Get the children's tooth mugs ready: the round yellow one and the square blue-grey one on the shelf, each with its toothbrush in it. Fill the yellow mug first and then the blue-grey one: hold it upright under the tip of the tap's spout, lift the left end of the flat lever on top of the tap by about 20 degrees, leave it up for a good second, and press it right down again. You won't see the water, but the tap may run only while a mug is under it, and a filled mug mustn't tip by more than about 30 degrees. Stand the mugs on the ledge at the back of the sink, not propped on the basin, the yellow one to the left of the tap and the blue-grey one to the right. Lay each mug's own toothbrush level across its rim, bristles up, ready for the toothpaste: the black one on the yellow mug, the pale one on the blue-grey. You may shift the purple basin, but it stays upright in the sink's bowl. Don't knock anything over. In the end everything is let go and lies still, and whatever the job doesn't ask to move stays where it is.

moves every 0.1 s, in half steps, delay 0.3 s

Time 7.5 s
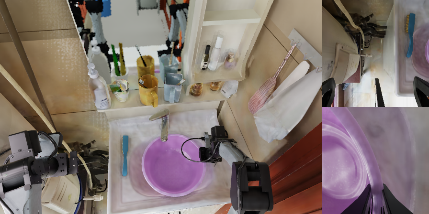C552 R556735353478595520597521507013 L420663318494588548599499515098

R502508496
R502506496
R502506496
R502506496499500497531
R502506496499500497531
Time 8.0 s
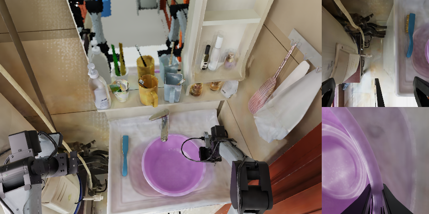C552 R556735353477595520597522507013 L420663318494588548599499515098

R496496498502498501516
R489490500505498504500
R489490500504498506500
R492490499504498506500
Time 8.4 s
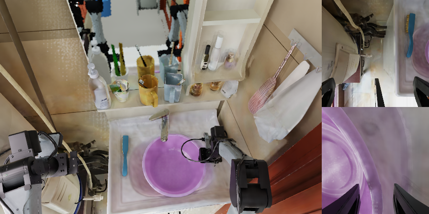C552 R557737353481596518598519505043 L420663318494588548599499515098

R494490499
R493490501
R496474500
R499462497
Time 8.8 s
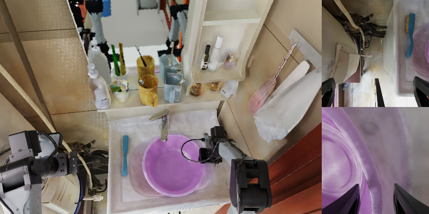C552 R558737352481596518598519505043 L420663318494588548599499515098

R504442491
R510426491504498500500
R498400499520494494500
R482378507536492488500
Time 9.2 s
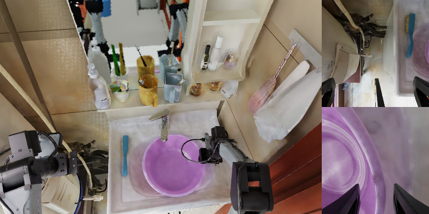C552 R557734350479596518598520506043 L420663318494588548599499515098

R463364503548488482500
R451368491547488477500
R449378492546490481500
R449388497542494484500
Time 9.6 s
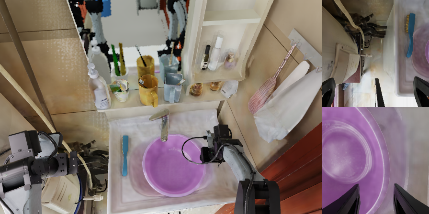C552 R555718348480594528598517511043 L420663318494588548599499515098

R445390515542496490500
R439380534543496497500
R433364553548496506500
R428360558548496510500
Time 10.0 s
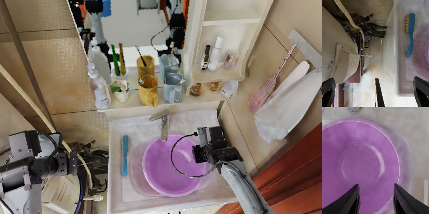C552 R543698346481584550596507525043 L420663318494588548599499515098

R425364554547494512500
R424368554544494513500
R424376554543494512500
R422382557541494512500
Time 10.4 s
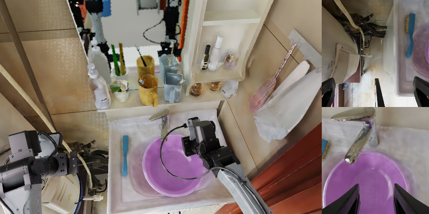C552 R529678353473568568594504534043 L420663318494588548599499515098

R426390553537494510500
R432396551535494509500
R447418540528496506500
R461440533522498501500
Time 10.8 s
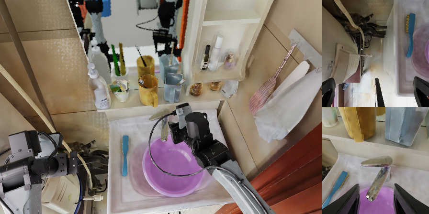C552 R515657360461545580591503542043 L420663318494588548599499515098

R478466525512502497500
R491480520508504497500
R497486516505504498500
R497488516503504497500
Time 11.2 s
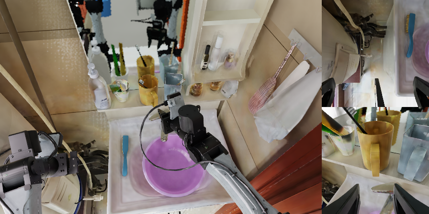C552 R506645365455531584588502547043 L420663318494588548599499515098

R497488516503504497500
R497488516503504497500
R500494511
R501498507
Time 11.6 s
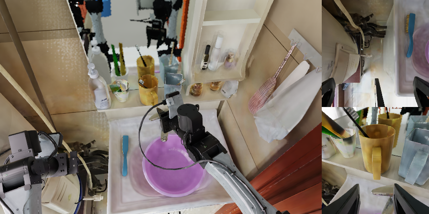C552 R505645365455531584588502547043 L420663318494588548599499515098

hold
hold
hold
hold
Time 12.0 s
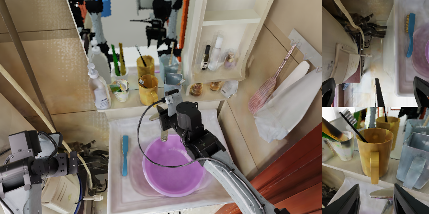C552 R505643367456530585589500546043 L420663318494588548599499515098

hold
R490502513
R481504529
R472510544499502502500
R467514553
R470512552
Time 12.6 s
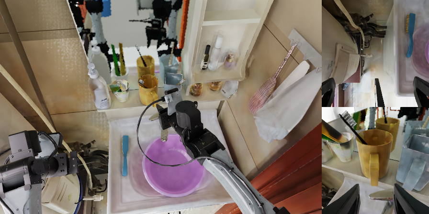C552 R505643368457529585589500545043 L420663318494588548599499515098

R474508548
R483504538
R485500533
R493498521
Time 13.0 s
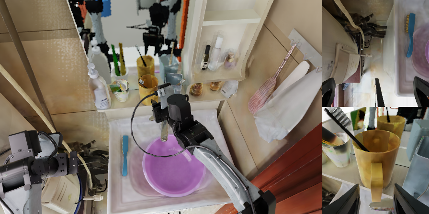C552 R499646377457531585589499545043 L420663318494588548599499515098

R500496511
R504496506
R505494504
R503494503
